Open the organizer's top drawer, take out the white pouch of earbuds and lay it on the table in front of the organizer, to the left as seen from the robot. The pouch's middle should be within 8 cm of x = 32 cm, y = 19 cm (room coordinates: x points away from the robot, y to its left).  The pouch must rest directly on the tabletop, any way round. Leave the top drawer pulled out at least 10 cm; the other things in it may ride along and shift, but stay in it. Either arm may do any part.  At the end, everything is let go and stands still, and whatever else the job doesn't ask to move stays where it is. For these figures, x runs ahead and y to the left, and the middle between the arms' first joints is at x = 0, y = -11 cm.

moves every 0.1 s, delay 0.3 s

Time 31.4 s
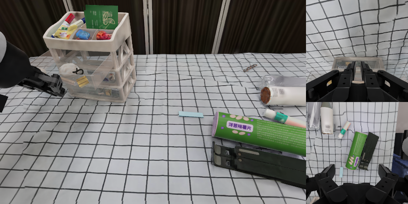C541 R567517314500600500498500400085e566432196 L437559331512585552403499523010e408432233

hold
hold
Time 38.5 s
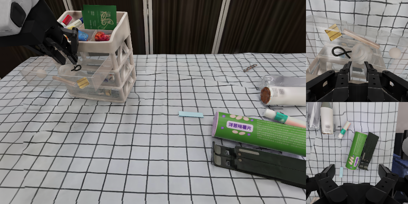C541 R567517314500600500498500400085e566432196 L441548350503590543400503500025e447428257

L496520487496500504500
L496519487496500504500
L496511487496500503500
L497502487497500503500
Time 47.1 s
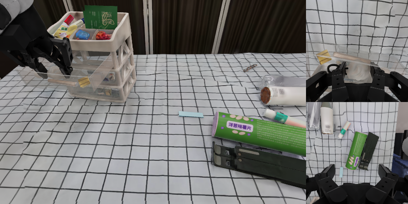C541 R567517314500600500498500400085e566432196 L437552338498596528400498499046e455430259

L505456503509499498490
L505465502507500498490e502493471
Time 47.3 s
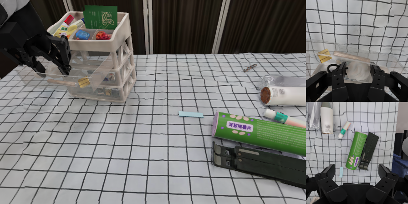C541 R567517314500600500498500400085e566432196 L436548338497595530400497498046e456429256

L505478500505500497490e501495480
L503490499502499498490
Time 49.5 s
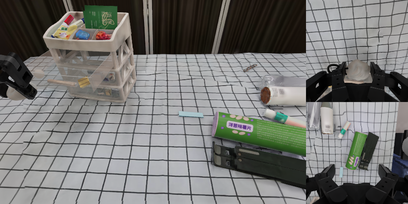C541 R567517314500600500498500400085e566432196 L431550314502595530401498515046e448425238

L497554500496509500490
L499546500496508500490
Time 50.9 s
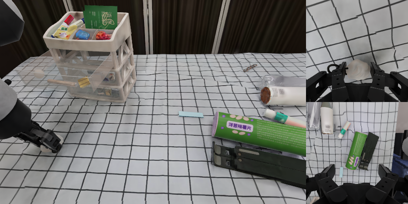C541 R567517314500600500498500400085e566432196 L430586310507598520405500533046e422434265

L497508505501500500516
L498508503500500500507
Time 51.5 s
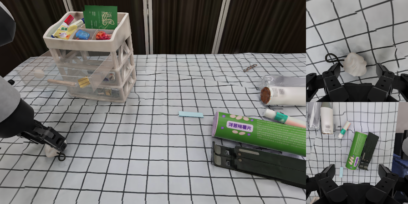C541 R567517314500600500498500400085e566432196 L430587312507598520405500532070e421434266

L500509502
L500508502
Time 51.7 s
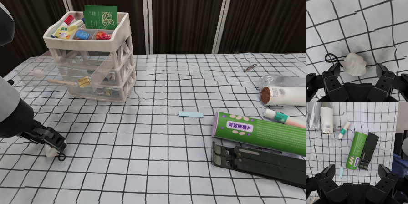C541 R567517314500600500498500400085e566432196 L430587312507598520405500532070e421435266

L500507502
L498493500
L497480498
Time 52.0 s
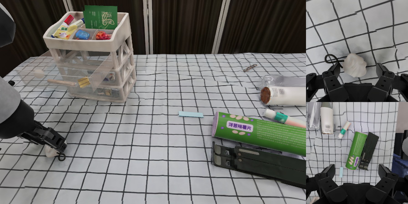C541 R567517314500600500498500400085e566432196 L430587312507598520405500532070e421435266

L496464494
L495449492
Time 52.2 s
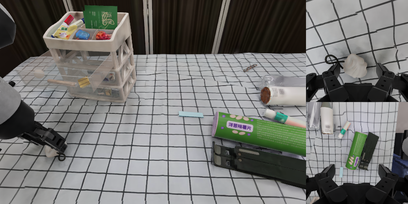C541 R567517314500600500498500400085e566432196 L430587311507598520405501532070e421435266

L496456494
L497469496502500503500
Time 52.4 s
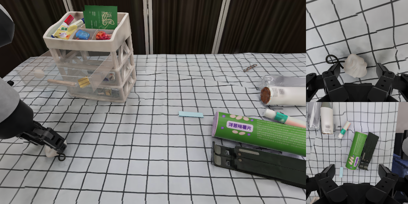C541 R567517314500600500498500400085e566432196 L430585311508598519405502532070e422434264

L499483497502500503500
L500493496
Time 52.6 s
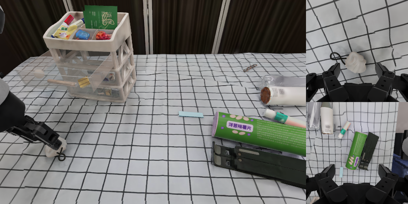C541 R567517314500600500498500400085e566432196 L429578310509598519405503533070e425431260

L500498496
L500499497
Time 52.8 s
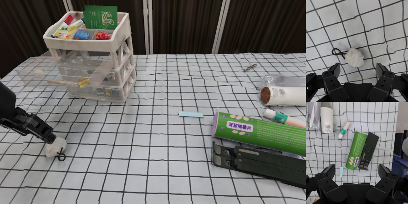C541 R567517314500600500498500400085e566432196 L429575310507598521406500533070e429429257

L500499498
L499499498
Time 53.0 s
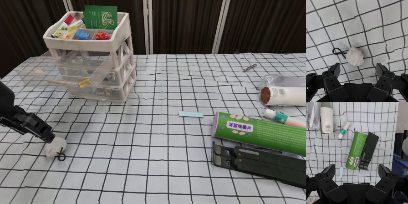C541 R567517314500600500498500400085e566432196 L429575310507598521406500533070e429429256

L499498499
L499498499
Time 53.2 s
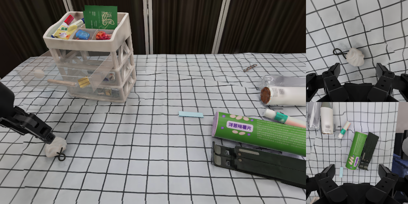C541 R567517314500600500498500400085e566432196 L429575310507598521406500533070e429429256

L499498499
L499498499
L499498499
L499498499
L499498499
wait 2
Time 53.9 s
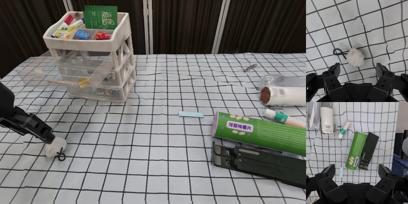C541 R567517314500600500498500400085e566432196 L429575309507598521405500533070e429429256

hold
hold
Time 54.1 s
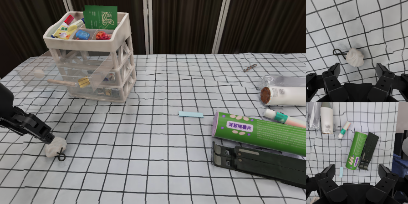C541 R567517314500600500498500400085e566432196 L429574309507598521405500532070e430429256

hold
hold
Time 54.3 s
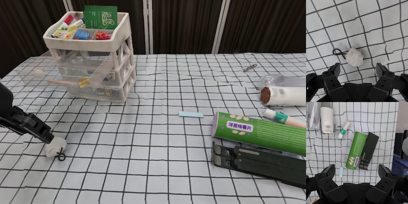C541 R567517314500600500498500400085e566432196 L429574309506598521405499532070e430428255

hold
hold
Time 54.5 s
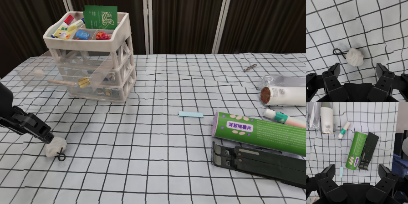C541 R567517314500600500498500400085e566432196 L429574309506598521405499532070e430428255

hold
hold
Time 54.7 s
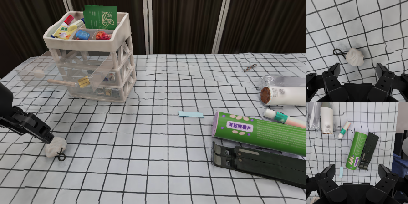C541 R567517314500600500498500400085e566432196 L429574309506598521405499532070e430428255

hold
hold
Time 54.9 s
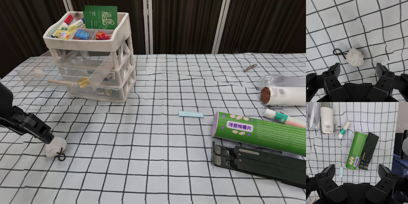C541 R567517314500600500498500400085e566432196 L429574309506598521405499532070e430428255

hold
hold
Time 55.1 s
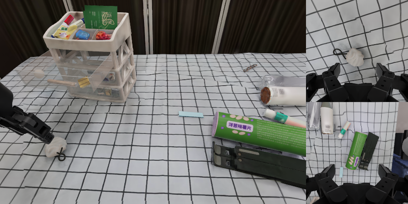C541 R567517314500600500498500400085e566432196 L429574309506598521405499532070e430428255

hold
hold
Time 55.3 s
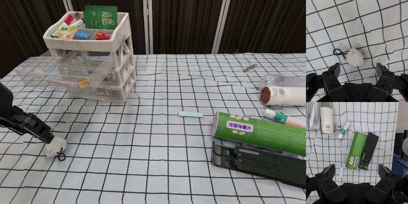C541 R567517314500600500498500400085e566432196 L429574309506598521405499533070e430428255

hold
hold
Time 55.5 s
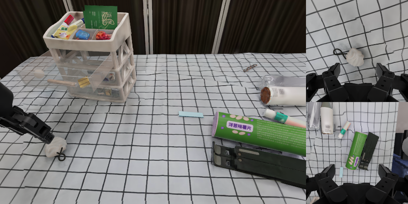C541 R567517314500600500498500400085e566432196 L429574309506598521405499533070e430428255

done
